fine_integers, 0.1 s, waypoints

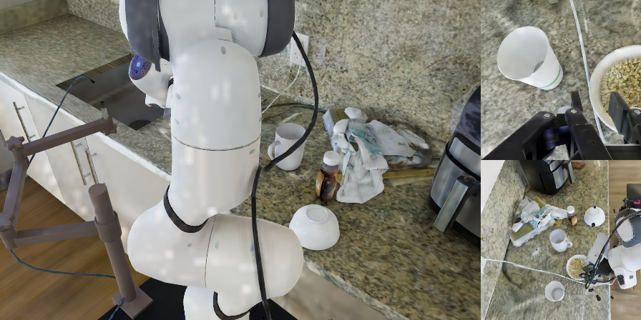R 428 440 164, 66 8 -75, -25 -92 -31, 31. Camera -265 -279 816, 59 51 -63, 65 -76 0
42840,44032,16422,-27055,5134,-9930,3088

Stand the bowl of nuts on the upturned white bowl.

39394,38542,17185,-26889,9535,-6471,2970
